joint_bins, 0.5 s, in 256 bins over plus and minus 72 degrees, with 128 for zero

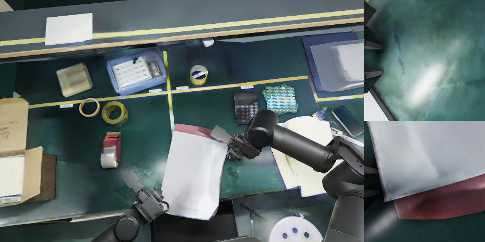R joints -50 -46 68 -104 -91 84 -32, 331 -196 18, 1 1 -100, 76 -65 0, 24. L joints 10 49 -43 -135 106 -5 90, 189 165 18, 6 5 -100, 59 -81 0, 30. Camera 217 43 960, 29 -4 -95, -12 -99 0

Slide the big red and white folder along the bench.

105 141 153 137 150 123 160 58 134 128 113 122 117 98 128 73
